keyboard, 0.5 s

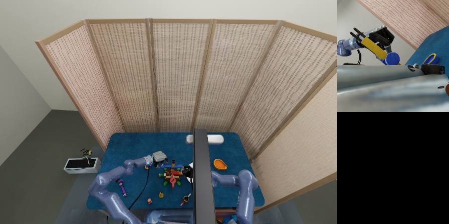R 93 1111 471, -94 -14 32, 10 77 63, 1, tips -28 95 121, -28 118 126, -28 83 92, -42 84 79, -72 97 93. L -50 1083 480, 19 89 -42, 79 12 61, 37, tips 18 79 125, 15 137 128, 15 85 84, 29 85 71, 58 99 87. Camera 1302, 0 72 70, 100 0 0

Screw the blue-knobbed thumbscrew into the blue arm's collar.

R> d3 f2 s1 k1 q1 l1 x1 L> x37 index 0 1 0
